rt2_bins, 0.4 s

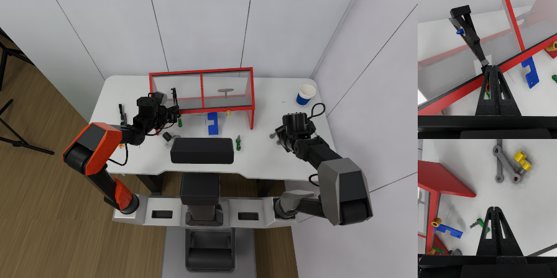R 250 -294 126, 62 2 -79, -67 -52 -54, 0. L 358 132 155, 80 -48 -36, -45 -88 16, 0. Camera -194 -37 892, 48 3 -87, 4 -100 -2

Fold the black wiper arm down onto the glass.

0 128 128 128 128 128 128 255 132 129 126 127 140 129 255
